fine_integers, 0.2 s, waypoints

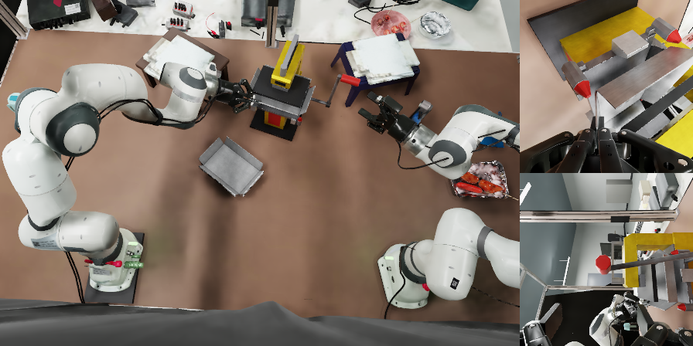R 449 -297 370, 61 79 0, 0 0 -100, 88. L 532 43 210, 7 -86 -50, 81 -25 54, 3. Camera -145 14 1286, 35 0 -94, 5 -100 2
44924,-29723,37018,-15076,5163,-5188,8800,53190,4294,21033,18832,10120,-4869,313

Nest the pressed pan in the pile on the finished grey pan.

44919,-29726,36999,-15079,5164,-5192,8799,52861,4437,21837,18818,9999,-4952,38
